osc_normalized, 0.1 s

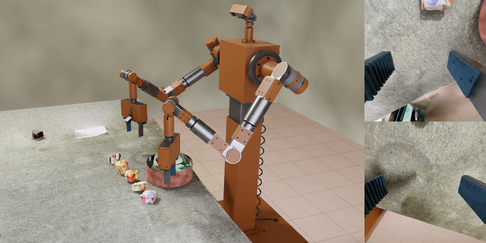R 523 -196 138, 0 -1 -100, 42 -91 0, 88. L 509 340 140, -1 0 -100, -58 -82 0, 65. Camera 941 1680 888, -32 -88 -34, -94 34 0

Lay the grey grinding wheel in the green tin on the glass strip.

[-0.005, 0.003, -0.001, 0.000, 0.000, 0.000, -1.00, 0.000, 0.000, 0.000, 0.000, 0.000, 0.000, -0.49]
